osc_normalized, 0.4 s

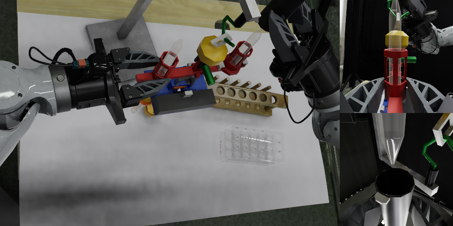R 420 -184 475, 62 70 35, -76 65 5, 36. L 374 -50 297, 17 -98 5, -98 -16 14, 29. Camera 149 203 924, 22 -38 -90, -10 -93 37

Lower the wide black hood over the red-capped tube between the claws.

[0.001, -0.006, -0.026, -0.003, -0.003, -0.036, 1.00, 0.000, 0.000, 0.000, 0.000, 0.000, 0.000, 1.00]
